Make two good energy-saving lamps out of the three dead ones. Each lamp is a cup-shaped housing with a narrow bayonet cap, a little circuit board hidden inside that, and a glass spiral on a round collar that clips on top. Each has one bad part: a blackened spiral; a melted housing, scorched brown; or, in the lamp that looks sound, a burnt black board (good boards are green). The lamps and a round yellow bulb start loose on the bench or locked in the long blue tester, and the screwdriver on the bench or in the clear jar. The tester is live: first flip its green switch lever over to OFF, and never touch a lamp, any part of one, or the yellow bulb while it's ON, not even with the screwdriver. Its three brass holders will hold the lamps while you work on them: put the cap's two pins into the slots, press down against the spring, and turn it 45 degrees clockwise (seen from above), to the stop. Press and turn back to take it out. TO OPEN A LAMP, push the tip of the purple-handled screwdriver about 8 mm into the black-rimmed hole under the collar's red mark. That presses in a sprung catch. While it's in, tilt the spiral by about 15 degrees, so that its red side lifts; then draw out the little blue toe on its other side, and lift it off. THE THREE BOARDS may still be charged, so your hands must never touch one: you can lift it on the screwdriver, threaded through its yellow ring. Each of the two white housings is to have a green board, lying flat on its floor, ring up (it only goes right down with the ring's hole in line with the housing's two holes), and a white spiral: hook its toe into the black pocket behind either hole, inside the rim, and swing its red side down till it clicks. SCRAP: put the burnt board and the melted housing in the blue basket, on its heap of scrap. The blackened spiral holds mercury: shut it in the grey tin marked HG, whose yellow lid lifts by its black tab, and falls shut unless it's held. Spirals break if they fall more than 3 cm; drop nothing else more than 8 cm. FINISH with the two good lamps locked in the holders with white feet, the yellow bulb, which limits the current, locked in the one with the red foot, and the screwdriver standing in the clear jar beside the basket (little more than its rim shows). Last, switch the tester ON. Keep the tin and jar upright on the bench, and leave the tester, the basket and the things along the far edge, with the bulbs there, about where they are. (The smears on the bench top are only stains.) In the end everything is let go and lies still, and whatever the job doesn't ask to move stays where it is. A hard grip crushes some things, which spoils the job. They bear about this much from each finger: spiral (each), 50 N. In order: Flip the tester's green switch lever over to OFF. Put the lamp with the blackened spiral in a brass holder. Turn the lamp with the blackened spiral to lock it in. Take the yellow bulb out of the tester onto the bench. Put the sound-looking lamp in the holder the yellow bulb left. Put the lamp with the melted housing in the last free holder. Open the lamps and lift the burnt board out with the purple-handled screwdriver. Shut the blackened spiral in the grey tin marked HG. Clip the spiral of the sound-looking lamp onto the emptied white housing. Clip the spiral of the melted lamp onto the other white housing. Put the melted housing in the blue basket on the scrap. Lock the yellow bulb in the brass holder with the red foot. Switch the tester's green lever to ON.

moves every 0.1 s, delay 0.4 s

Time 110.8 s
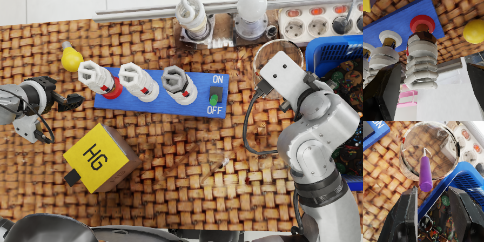C576 R518672293485585551571474565030e527649231 L409675295521591534414501552068e378627245

R496512503 L509487500500504498500
R496513503 L511488501501504498500
R495512503 L513490501501504498500e506490501
R495512504 L515491501502504498500e507490501
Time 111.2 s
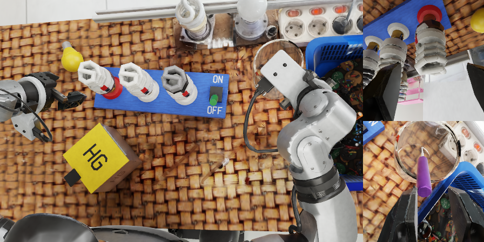C576 R519676295486585551571473565030e527651232 L413670295525591533417502556068e380625246

R495511504 L513495501501503498500
R496508502 L515498499499503498500
R497504501 L517494500500504498500
R497502501 L517492501501504497500
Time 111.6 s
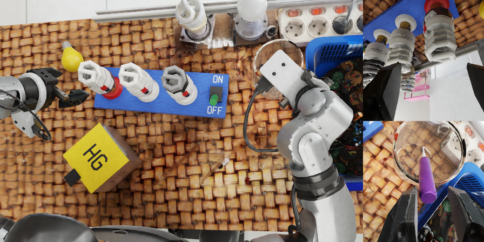C576 R519679296486585551571473565030e526652232 L417666296528590534420502560068e381623247

R497502501 L515492502501503497500
R497502501501499500478 L517494501501504497500
R497502501501499500478 L518496501501504498500
R498501500500499500488 L518497501501504498500
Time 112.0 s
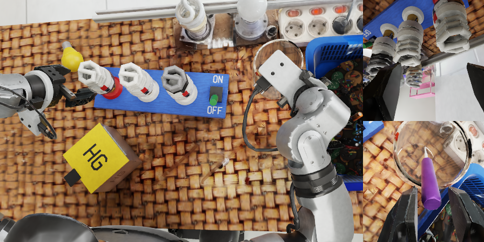C576 R518681296485585550571474565030e526653232 L422664296531589533423503564068e384621248

R498500501500499501491 L518498501501504499500e509493503
R498501501500499501491 L518498502501503499500e510493503
R498501500500500501491 L517500502501503499500
R499501500 L517501501500503499500
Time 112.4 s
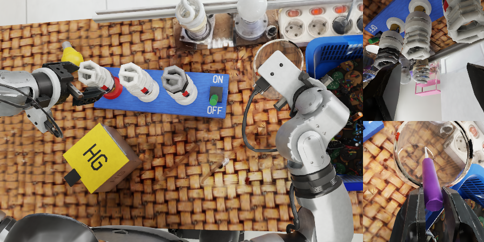C576 R518681296485585551571473565018e526654232 L426663296534588533426504567068e385620250

L516499502500503499500
R500494499 L514501501500502500500
R500489497 L514502501500502500500
R500483496 L514503500500503500500
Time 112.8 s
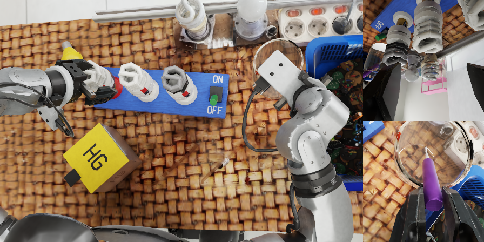C576 R518681297485585551571473566018e526654232 L434662296537587532430504571068e389618251

R502484498 L509502501
R502483496503500500490 L508502502
R503484494504500501490 L508502502500501500500
R504481491506500501490 L509502501
